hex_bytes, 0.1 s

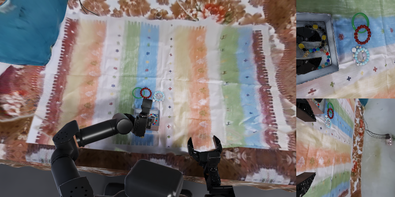R 286 1159 294, -6 30 95, 100 -3 8, 82. L 23 1300 420, 15 88 45, 97 -5 -23, 6. Camera 1357, 2 92 38, 100 -2 0

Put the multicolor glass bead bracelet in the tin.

8008008008008008000007F6803811800800800FFF
